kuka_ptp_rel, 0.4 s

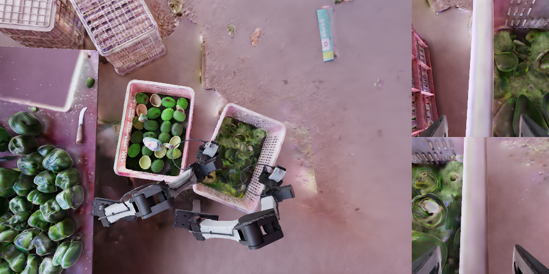R joints -61 133 63 10 -30 -40, 291 -549 275, 65 -14 -74, -22 -98 -1, 58. L joints -56 143 86 2 -29 -35, 366 -210 278, 68 -14 -72, -22 -98 -1, 57. Camera 327 -151 1360, 8 -3 -100, 15 -99 4

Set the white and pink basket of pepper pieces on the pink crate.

R: GRIP(57.3)
L: PTP_REL {A1 -0.08, A2 0.05, A3 0.09, A4 -0.08, A5 -0.02, A6 -0.08}
